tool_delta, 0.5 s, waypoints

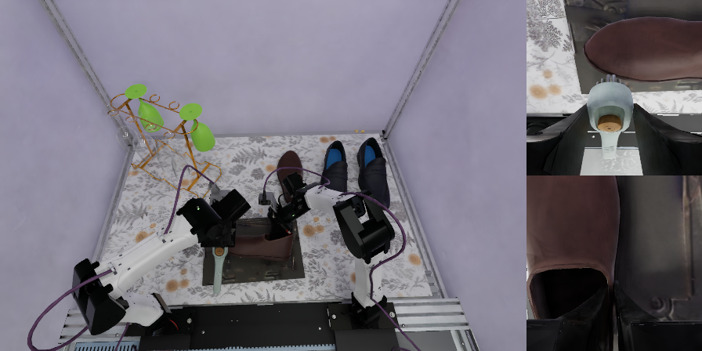R 24 929 377, -76 58 -29, 9 54 84, 5. L -131 800 310, -4 93 36, 100 4 0, 43. Camera 973, 0 83 56, 100 0 0

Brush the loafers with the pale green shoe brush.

R496501499498496502495 L489557508495512499457
